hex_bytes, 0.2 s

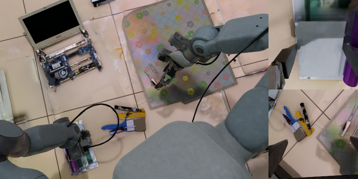R 102 1271 306, -46 85 -25, 39 45 80, 99. L -243 1449 77, 0 100 0, -93 0 -37, 70. Camera 1467, 0 98 20, 100 0 0

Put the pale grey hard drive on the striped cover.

85274B9C275D7157764DA80E7EF74C804807800289
